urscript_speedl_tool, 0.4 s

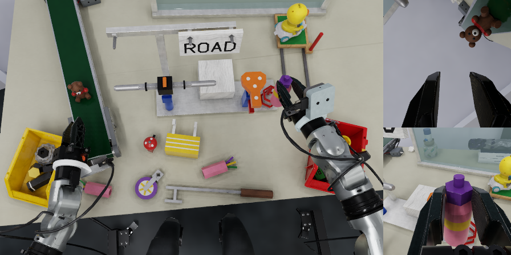R 199 610 277, -36 17 92, 93 5 36, 25. L -256 661 202, -4 16 99, -70 70 -14, 28. Camera 821, 0 96 28, 100 0 0

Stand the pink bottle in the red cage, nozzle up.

speedl(in_tool([-0.106, 0.038, 0.066, -0.54, 0.23, -0.02]), a=5) # right
rq_move(211) # right
speedl(in_tool([0.000, 0.000, 0.000, 0.00, 0.00, 0.00]), a=5) # left
rq_move(168) # left
